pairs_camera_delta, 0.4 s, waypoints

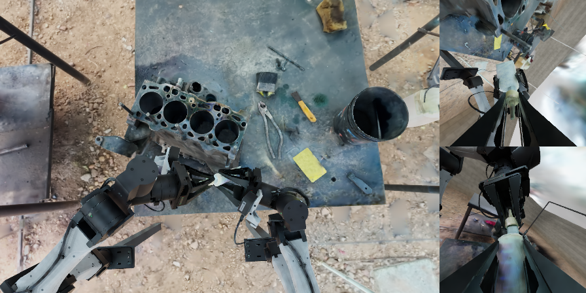R 3 83 630, -94 -33 -6, 33 -85 -42, 35. L -30 84 602, 87 -6 49, 32 -69 -65, 20. Camera 981, 0 -17 -99

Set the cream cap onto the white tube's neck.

R: position x=+0 y=+0 z=+0 grip=-10 | L: position x=+10 y=-1 z=+6 rotation rx=+0.9 ry=-8.2 rz=-4.9 grip=-10
